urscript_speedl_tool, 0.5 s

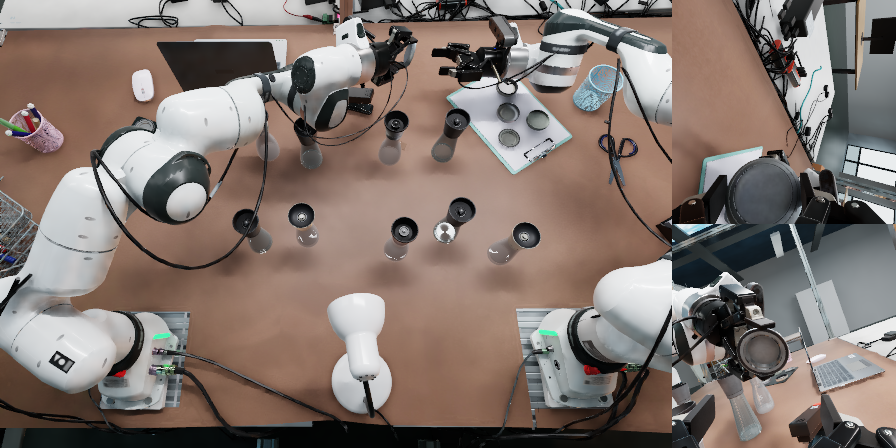R 236 851 725, -100 -8 -3, -6 36 93, 89. L 161 816 723, 69 46 56, 30 -88 37, 63. Camera 1044, -2 95 32, 100 2 0

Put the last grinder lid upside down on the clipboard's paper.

speedl(in_tool([0.006, 0.003, 0.019, -0.08, 0.11, 0.07]), a=5) # right
rq_move(0) # right
speedl(in_tool([0.004, 0.001, 0.007, -0.04, 0.01, -0.16]), a=5) # left
rq_move(189) # left
